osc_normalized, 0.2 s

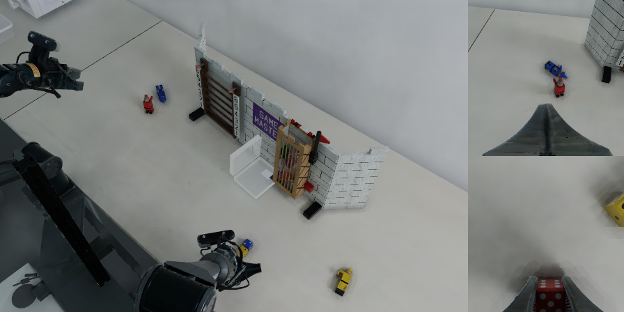R 147 -211 15, 15 21 -97, 82 -58 0, 19. L 185 352 289, 78 23 -58, 28 -96 0, 0. Camera -108 -512 1010, 43 43 -79, 70 -71 -1

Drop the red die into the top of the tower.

[0.107, 0.017, 0.226, 0.018, -0.037, -0.105, 1.00, 0.000, 0.000, 0.000, 0.000, 0.000, 0.000, 1.00]
